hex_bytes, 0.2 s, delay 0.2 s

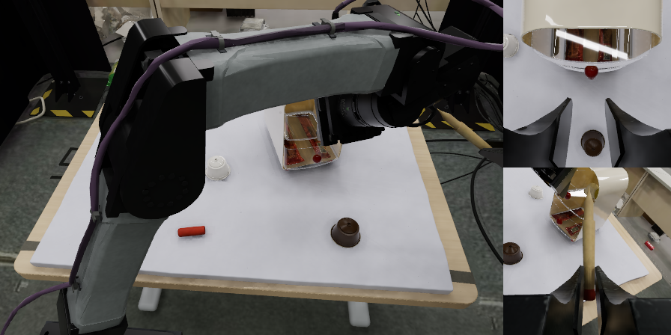R 328 361 347, -82 -1 57, 53 -39 75, 11. L 118 392 426, -21 64 74, 97 2 26, 36. Camera 557, -2 75 66, 100 3 0

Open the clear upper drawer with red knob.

7FD7FE800800800800FFF7DB80C87E800800800971
